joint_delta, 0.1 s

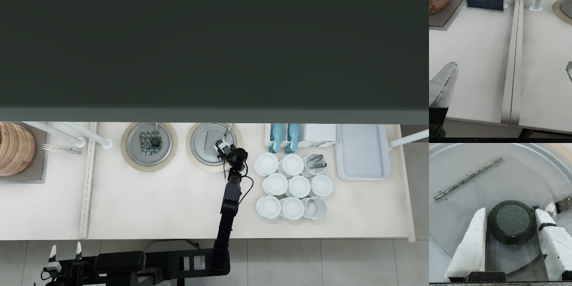R joints -16 137 -80 -33 43 -26, 565 -385 181, 78 46 -42, 53 -84 6, 44. L joints 1 2 -3 3 1 -1, 130 335 316, 99 3 -16, 3 -100 1, 101. Camera 272 -335 1618, 20 -2 -98, -8 -100 0

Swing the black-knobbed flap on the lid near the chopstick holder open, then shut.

R500498496512500501519
